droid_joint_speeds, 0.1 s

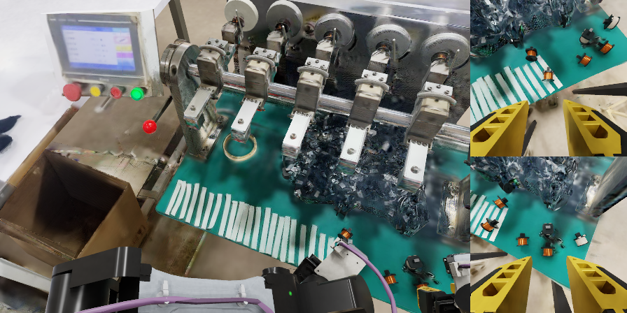R joints 47 37 22 -41 20 24, 171 -211 79, 61 15 -77, 27 -96 3, 44. L joints -74 90 48 -15 -23 -32, 165 -18 65, 52 -36 -78, -57 -82 0, 43. Camera -1 81 754, 50 18 -85, 19 -98 -9

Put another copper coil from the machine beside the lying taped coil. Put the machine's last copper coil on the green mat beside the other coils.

[0.06, 0.03, 0.02, 0.00, 0.03, 0.05, 0.53, 0.00, -0.01, -0.01, -0.02, 0.00, 0.00, 0.53]
